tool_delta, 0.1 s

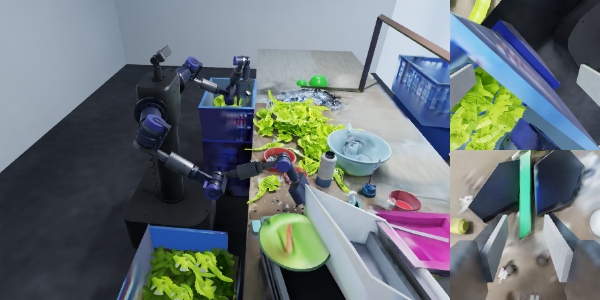R 434 1097 1080, 49 84 -24, -45 0 -89, 31. L 131 947 2004, -7 100 -2, -74 -7 -67, 90. Camera 1135, 0 56 83, 100 0 0

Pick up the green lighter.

R498500503500500500501 L500500500500500500499
